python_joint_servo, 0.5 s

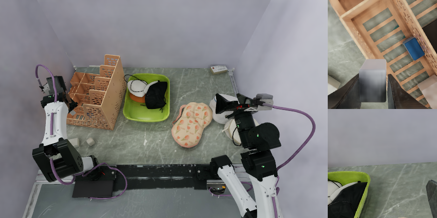R joints 14 23 55 -21 6 10, 191 -270 430, 97 13 20, 18 -96 -20, 90. L joints 20 74 63 -44 -16 -26, 282 441 181, 43 45 -78, 76 -64 5, 22. Camera -188 1 957, 52 -4 -85, -2 -100 4
right.servo_j([0.247, 0.399, 0.965, -0.373, 0.097, 0.182])
right.gripper.move(0.090)
left.servo_j([0.342, 1.287, 1.096, -0.766, -0.274, -0.448])
left.gripper.move(0.022)

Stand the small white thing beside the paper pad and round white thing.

left.servo_j([0.322, 1.077, 0.846, -0.829, -0.441, -0.660])
left.gripper.move(0.000)
